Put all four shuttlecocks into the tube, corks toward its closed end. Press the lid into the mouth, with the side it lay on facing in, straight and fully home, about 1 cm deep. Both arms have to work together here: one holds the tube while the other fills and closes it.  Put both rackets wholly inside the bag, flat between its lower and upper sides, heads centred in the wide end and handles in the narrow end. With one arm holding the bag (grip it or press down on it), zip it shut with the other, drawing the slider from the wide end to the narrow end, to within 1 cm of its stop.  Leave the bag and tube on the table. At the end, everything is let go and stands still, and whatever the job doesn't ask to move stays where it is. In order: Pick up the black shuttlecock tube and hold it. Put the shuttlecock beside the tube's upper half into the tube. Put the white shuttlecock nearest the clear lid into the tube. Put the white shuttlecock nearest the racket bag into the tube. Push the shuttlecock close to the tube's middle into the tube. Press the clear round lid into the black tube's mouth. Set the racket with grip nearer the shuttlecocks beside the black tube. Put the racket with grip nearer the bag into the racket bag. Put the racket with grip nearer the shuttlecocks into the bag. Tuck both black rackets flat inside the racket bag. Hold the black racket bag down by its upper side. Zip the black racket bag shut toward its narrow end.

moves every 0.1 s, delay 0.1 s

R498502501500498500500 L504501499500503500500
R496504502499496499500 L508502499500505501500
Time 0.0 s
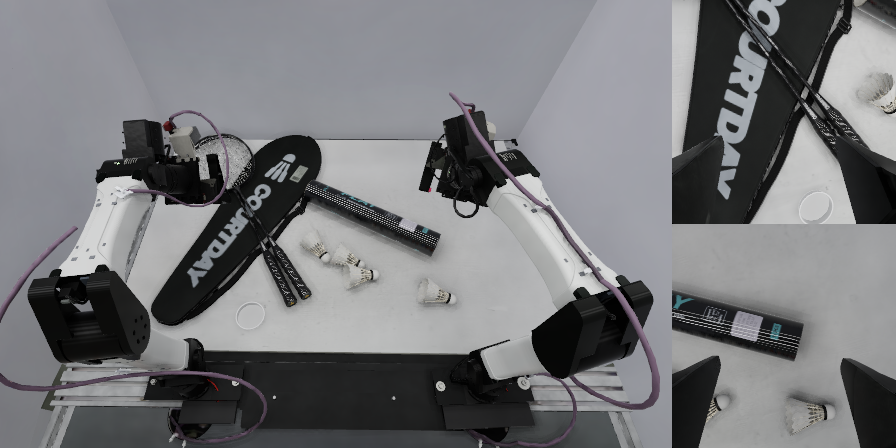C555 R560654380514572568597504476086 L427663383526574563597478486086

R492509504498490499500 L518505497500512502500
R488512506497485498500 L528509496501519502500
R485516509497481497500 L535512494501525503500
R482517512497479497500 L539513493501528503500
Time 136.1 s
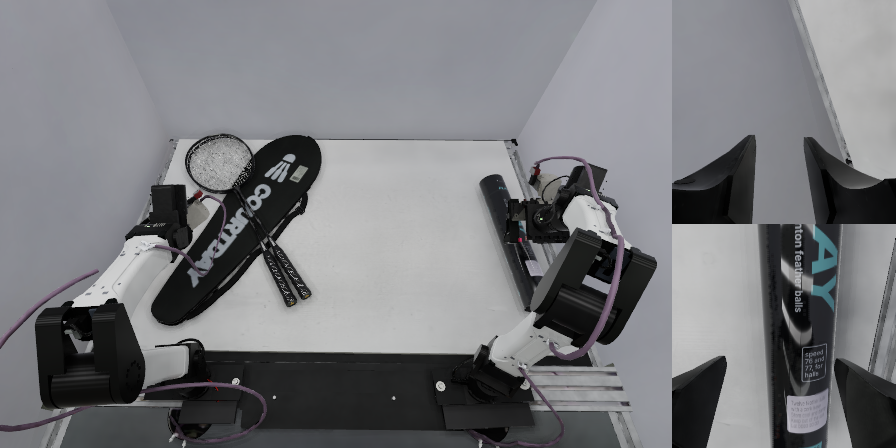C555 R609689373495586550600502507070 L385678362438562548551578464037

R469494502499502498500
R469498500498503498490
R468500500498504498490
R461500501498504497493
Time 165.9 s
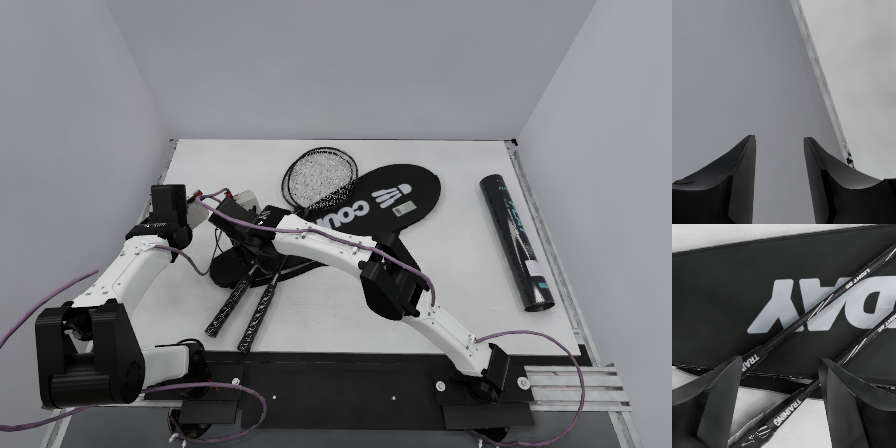C555 R450696366473580553587497549054 L385678362438563548551578464037

R500504500
R508504503500499499495
R515502506500500499495
R528499511500500500479
R534484517501500503483
R529469520503499507488
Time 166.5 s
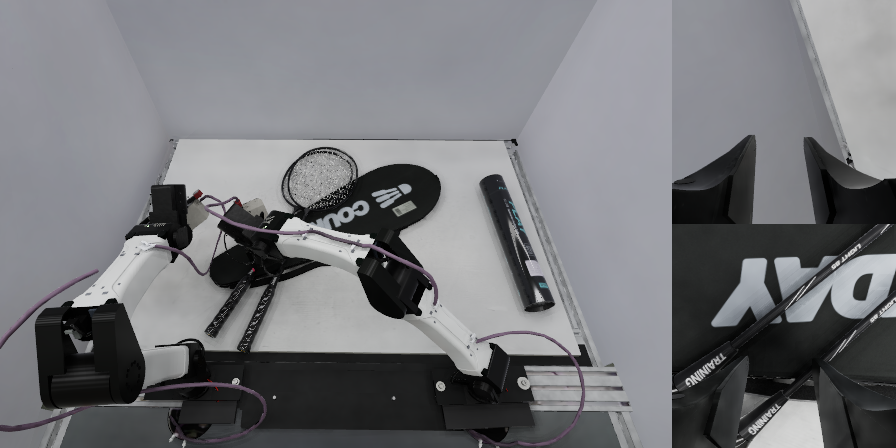C555 R458704366480584551587492548039 L385678362438563548551578464037

R524462523504498511487
R522467521504497511488
R526478517503497508491
R529484518502498507500
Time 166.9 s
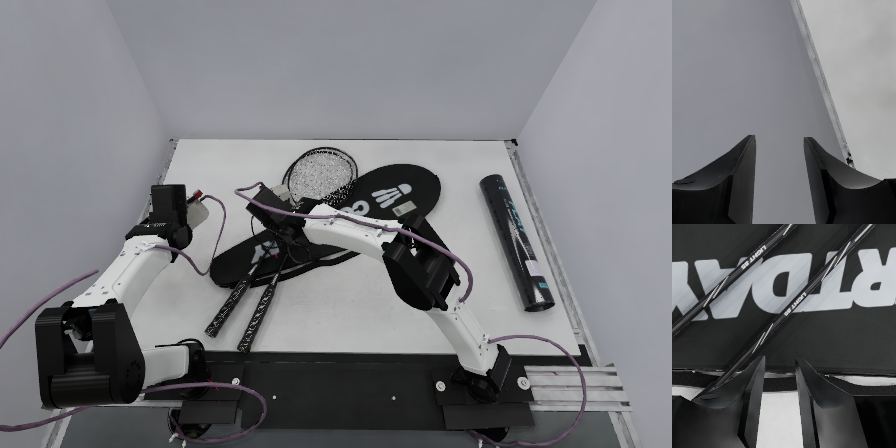C555 R471698373480582553589493545021 L385678362438563548551578464037

R529486519502499507500
R529486520503499507500
R516484515503498507500
R515484515504498507494
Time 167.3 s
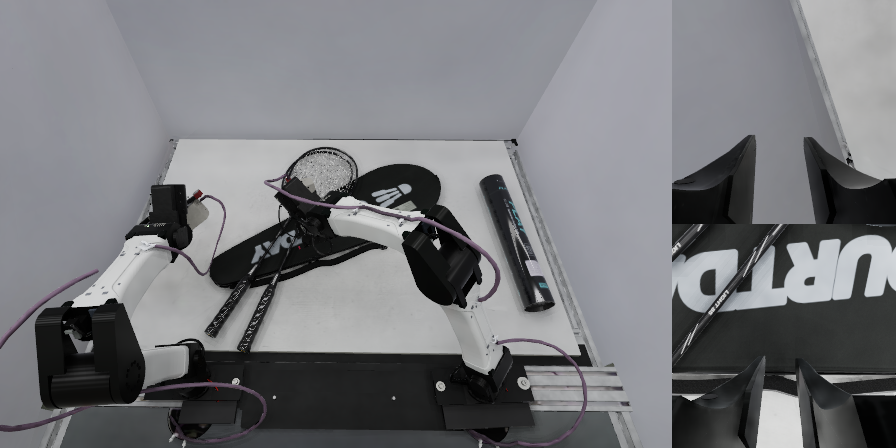C555 R486698379483582554591492541020 L385678362438563548551578464037

R517485516504498507494
R526488517503499507495
R520487516503499506500
R520486518504500507500
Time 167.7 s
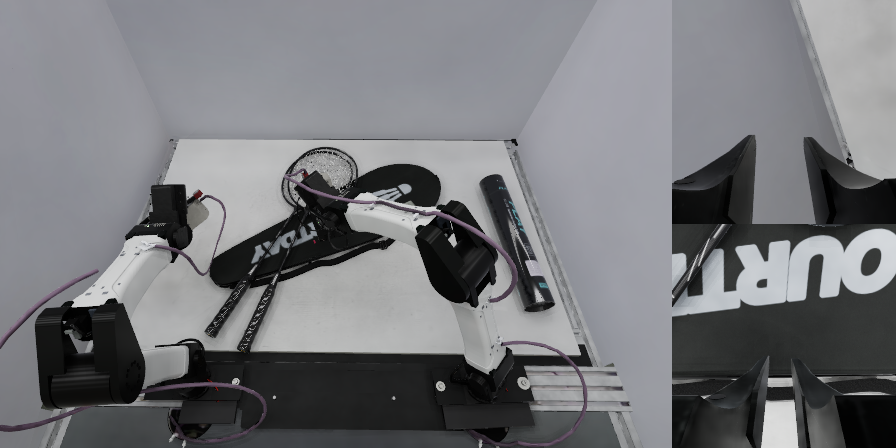C555 R494699383483582555592493539015 L385678362438563548551578464037

R519486517504499507500
R527488518503499506500
R518487515503499506500
R520486518504499506495
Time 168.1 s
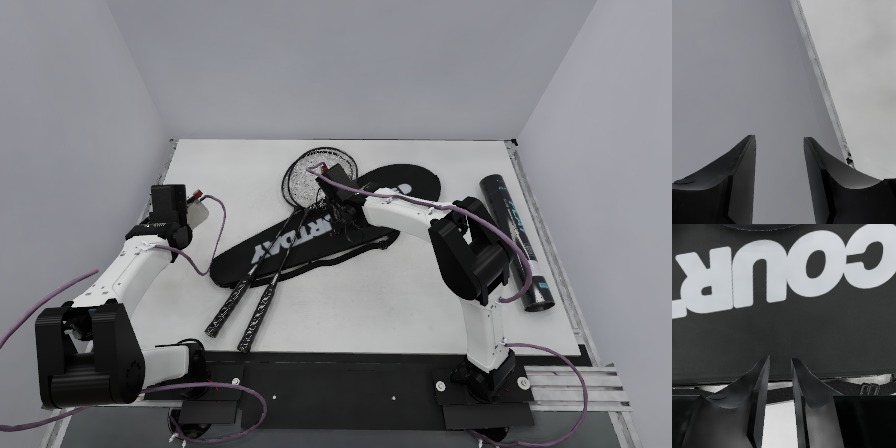C555 R506699389486581556594493534014 L385678362438563548551578464037

R520487516504499506495
R527489518504499506500
R519488515504498506500
R521488518505499506500
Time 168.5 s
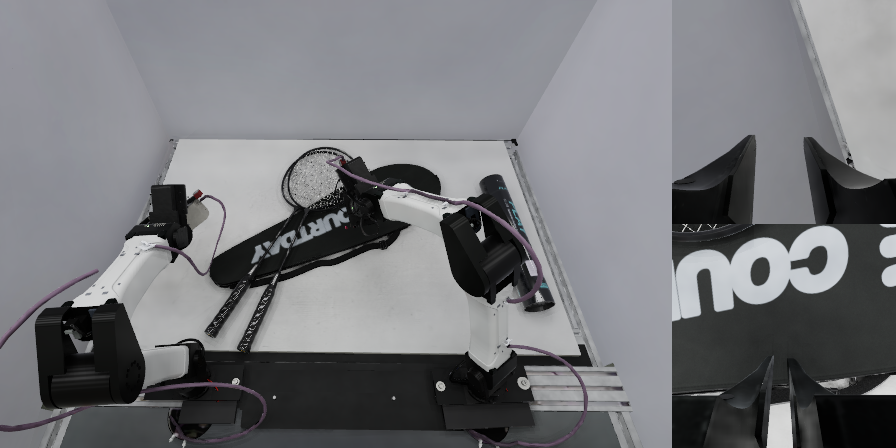C555 R514699393487581557595493531009 L385678362438563548551578464037

R520488517505498506500
R527488519505499506500
R519487516504498505500
R521487518505499505500
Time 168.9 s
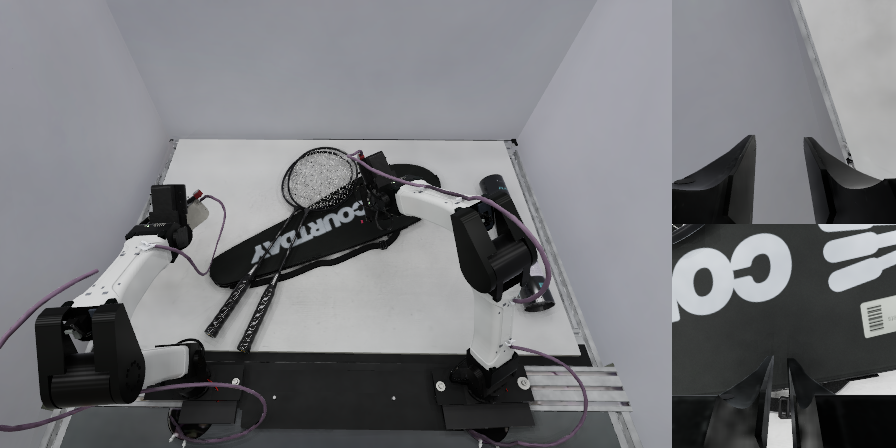C555 R526700399489580559596494526009 L385678362438563548551578464037

R520487518505498505500
R526488521505498506500
R519489517505498505500
R522491518505499505500
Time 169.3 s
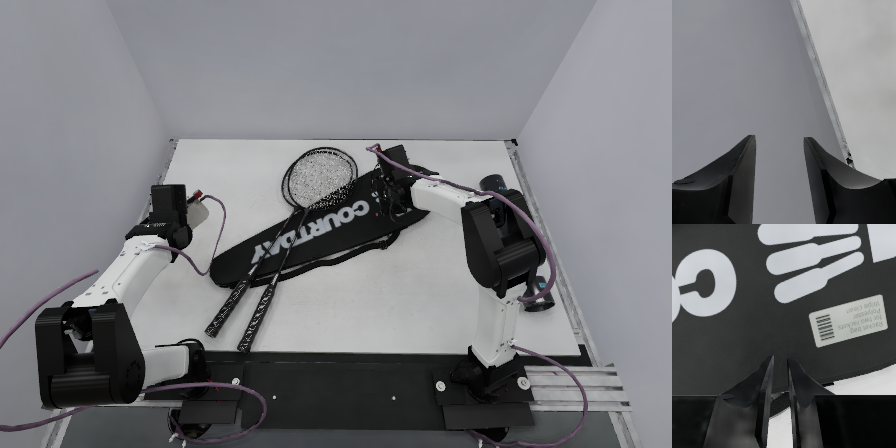C555 R534699403490580559597494523009 L385678362438563548551578464037

R520492518505498505500
R522494519505498505500
R525503522505498504492
R524512523504498504492
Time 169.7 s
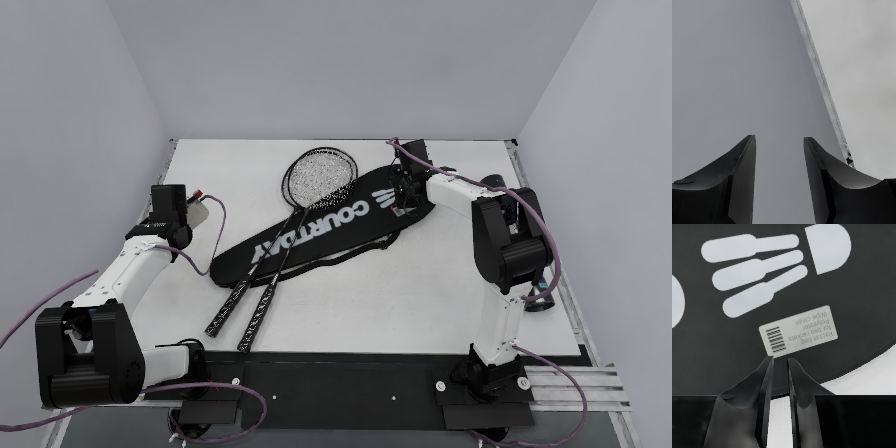C555 R544699408492578562598495519006 L385678362438563548551578464037

R515522522503496503500
R508533519502494503500
R501532514501494503500
R496525512503494503500
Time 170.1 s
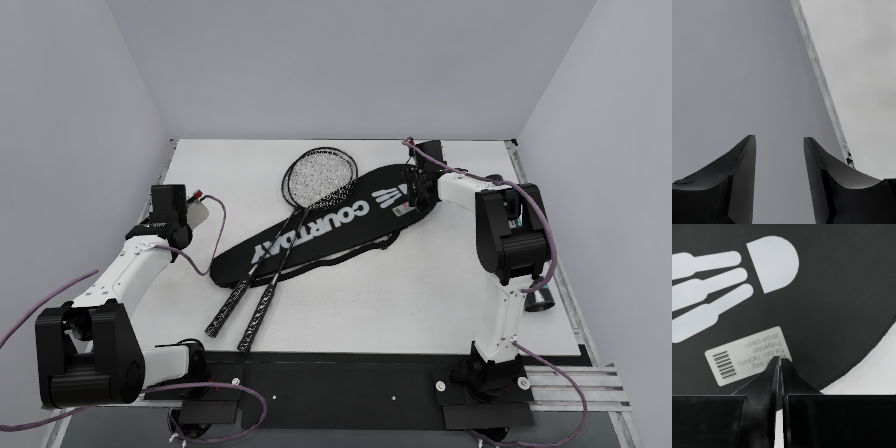C555 R553705413493578562598495517000 L385678362438563548551578464037

R494518509503495503500
R493519505502495503500
R494520501500496503500
R495522498499496503500
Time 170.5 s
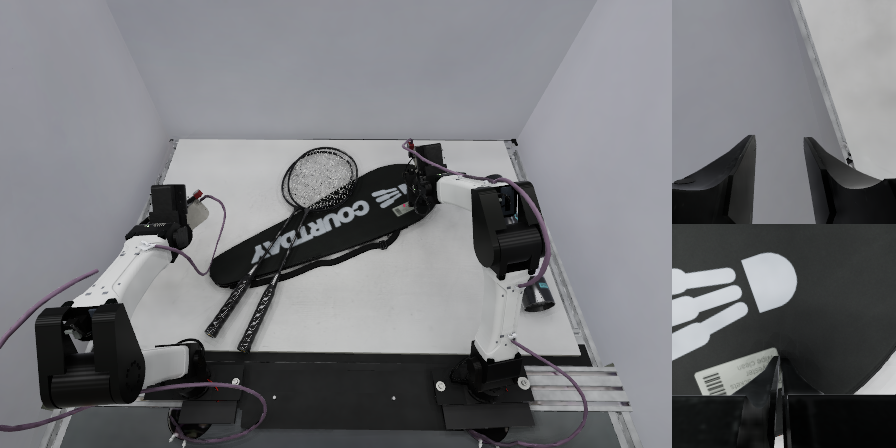C555 R553707416492575565598495519000 L385678362438563548551578464037

R493522497498495502500
R492522498497495502500
R486522502496493502500
R481521506496492502500
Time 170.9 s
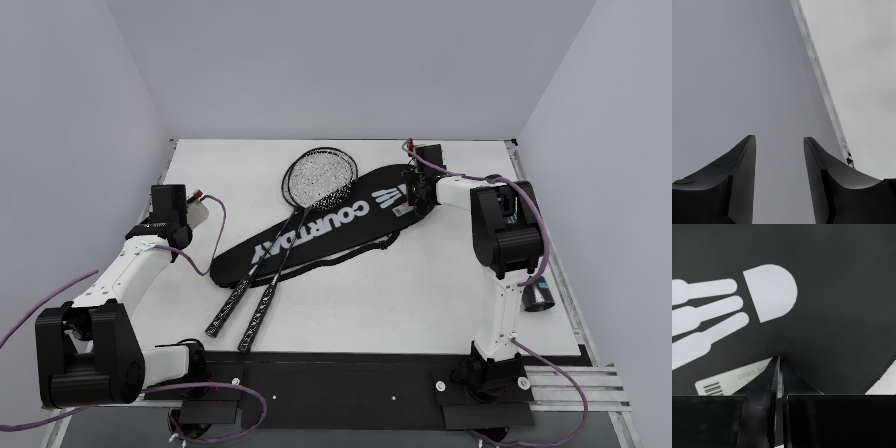C555 R552707418491573567598495519000 L385678362438563548551578464037

R475521511496490502500
R473522510496489502500
R470522509495489502500
R467522507494488501500
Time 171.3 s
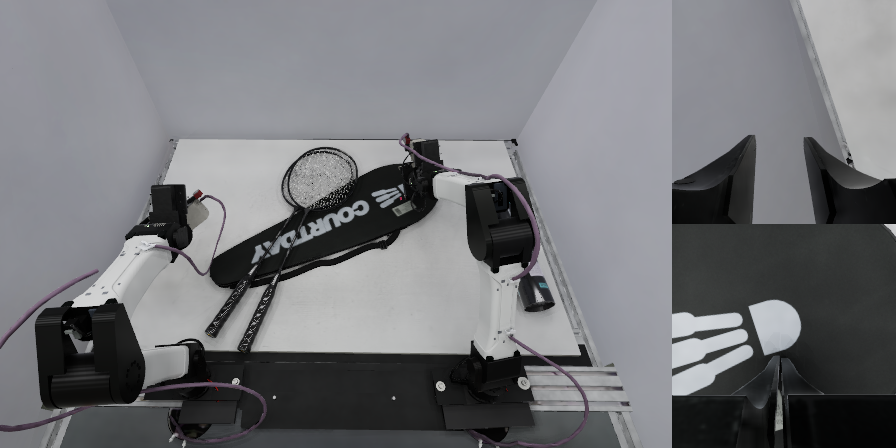C555 R550707425489571569598494521000 L385678362438563548551578464037

R464522506494487501500
R464522504494487502500
R464522503494487502500
R463523503493487502500
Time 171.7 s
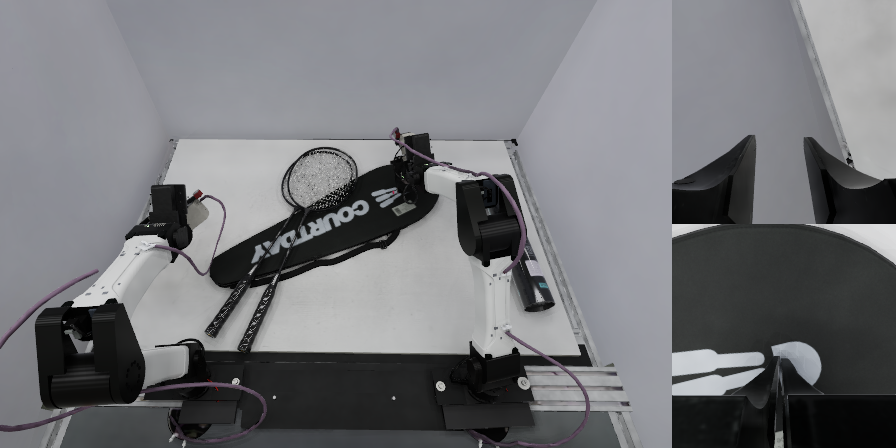C555 R544707432484570570596494528000 L385678362438563548551578464037

R461522502494486502500
R460522501494486502500
R461522499494486502500
R460522500494486502500
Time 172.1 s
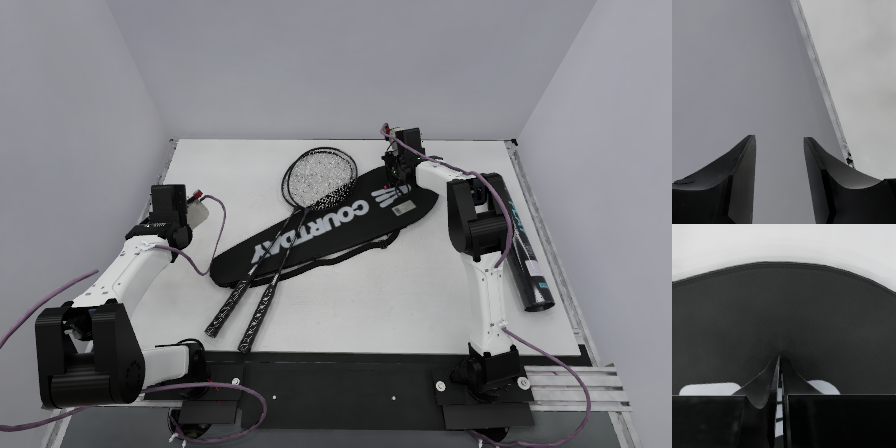C555 R538707437480569570594493533000 L385678362438563548551578464037

R461522499494486502500
R462522498494487502500
R467522495494488502500
R470522493494489502500
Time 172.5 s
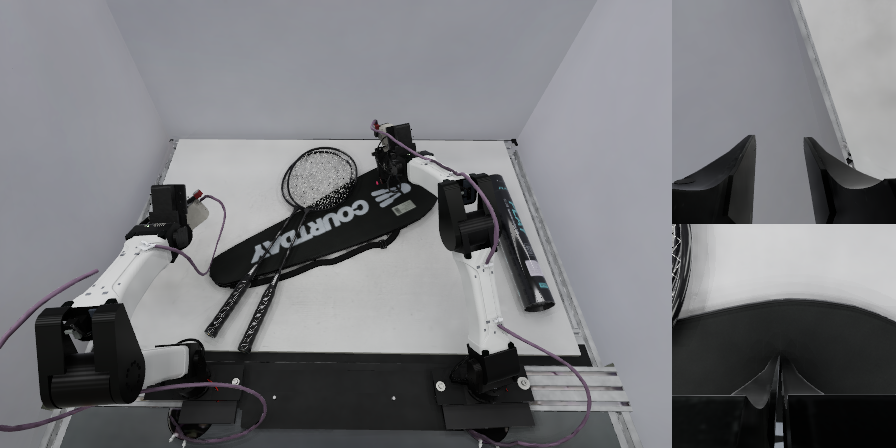C555 R531707441475568569592493539000 L385678362438563548551578464037

R473522492494490502500
R473522492494490502500
R473522492494490502500
R474522491494491501500
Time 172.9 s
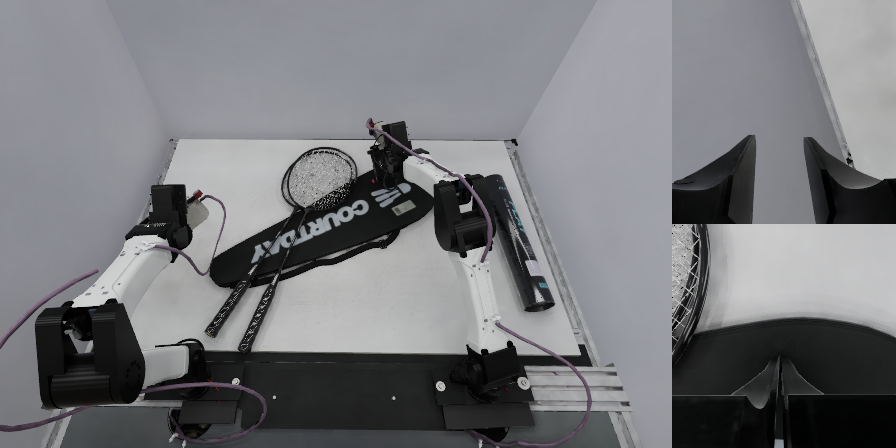C555 R528707443473567569591494542000 L385678362438563548551578464037

R474522490494491501500
R475522490494491501500
R477522489494491501500
R479522488494492501500
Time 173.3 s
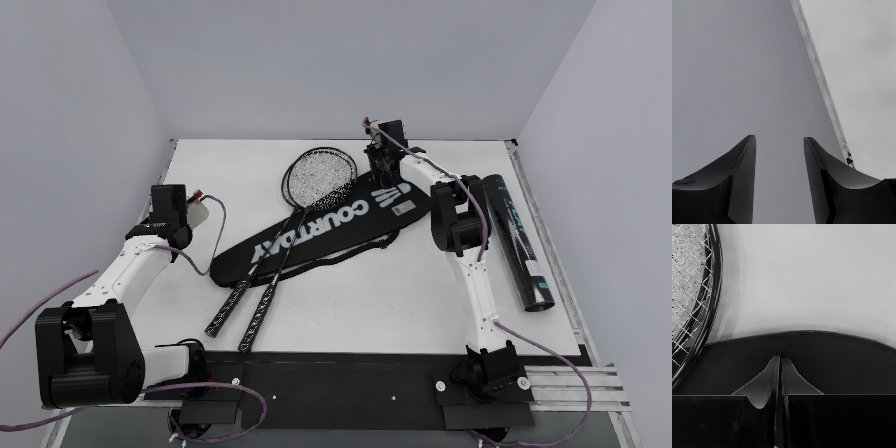C555 R526707445472567568590493544000 L385678362438563548551578464037

R481522487494492502500
R482522487494492502500
R482522487494493502500
R482522487493493502500
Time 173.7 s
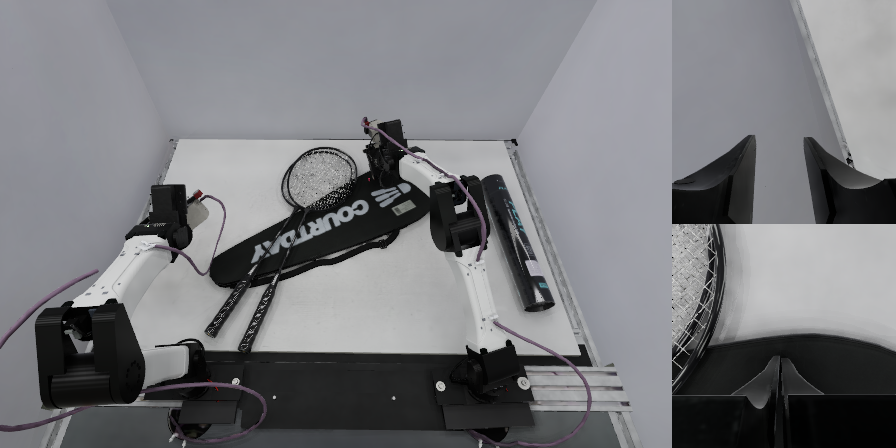C555 R525708445471567568589493545000 L385678362438563548551578464037

R483521487494493502500
R485520487494494501500
R491520486494496500500
R495520487493498499500
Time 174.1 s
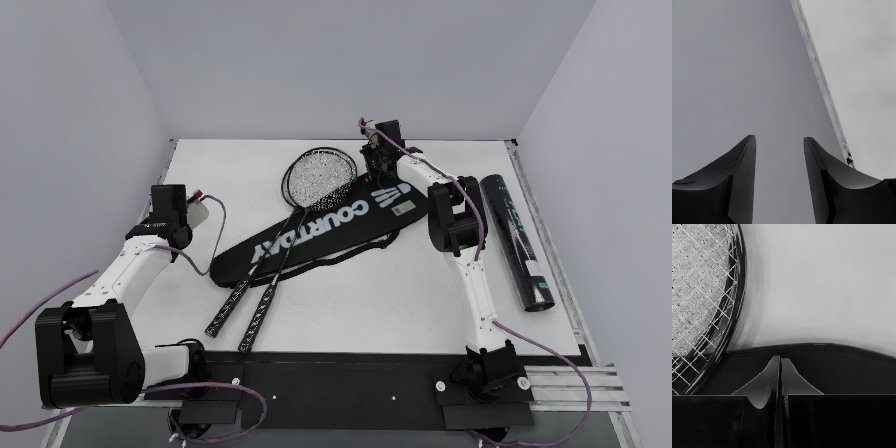C555 R522708445467566567587495548000 L385678362438563548551578464037

R498519488493499499500
R500519488493499499500
R500519488493500498500
R500519488493500498500
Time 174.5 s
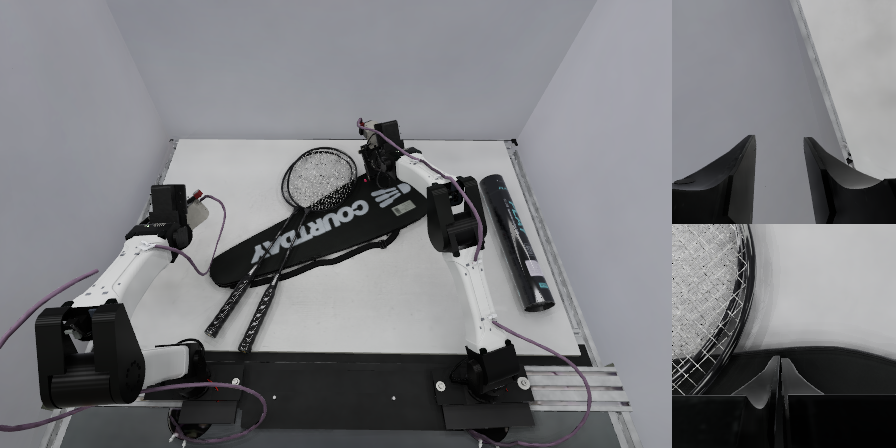C555 R521708445465566567587496550000 L385678362438563548551578464037

R500519488493500498500
R501519488493500498500
R501519488493500498500
R501519488493500498500
R501519488493500498500
R501519488493500498500
R500500500500500500500
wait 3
R501497498
R502492497
R504483494499501500514
R506474490499502500506
R510471484496505502508
R515468478493509504500
R522469476490516507515
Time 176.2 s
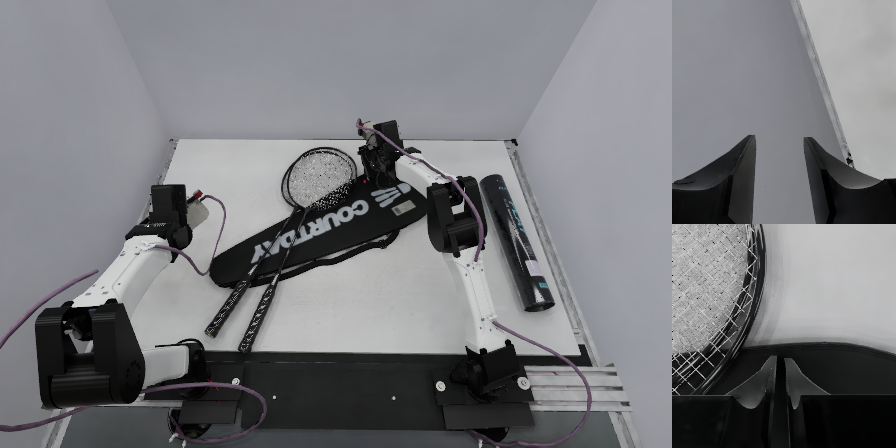C555 R520708441464568564587499550007 L385678362438563548551578464037

R527469476489520509512
R531470478489524510519
R534469480489526510512
R535470481489527510519
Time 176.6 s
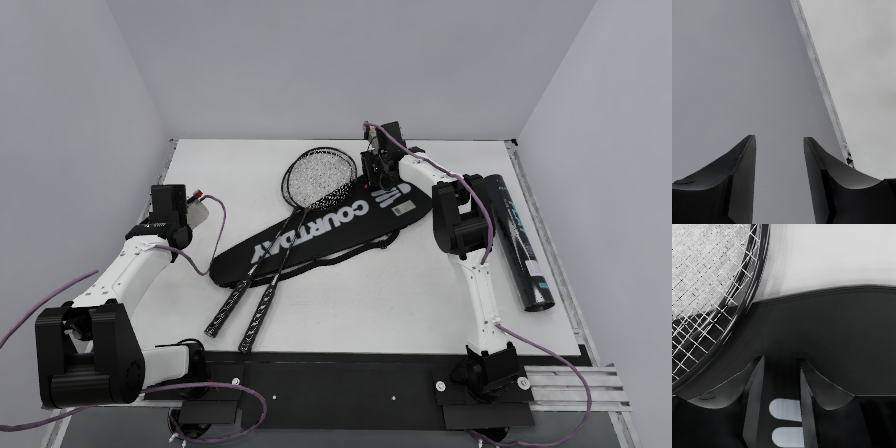C555 R522707431467575557592512538030 L385678362438563548551578464037

R539471482489528510512
R542471483489529510519
R543472482489529509512
R542473482489529509515
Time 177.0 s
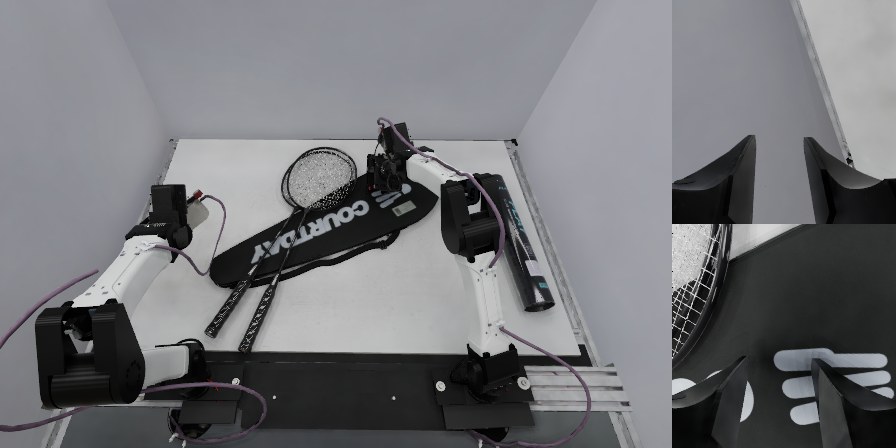C555 R526707425470580551595524519048 L385678362438563548551578464037

R541475481489529508508
R540475481490530507506
R540476480490530506500
R539477480491530506500
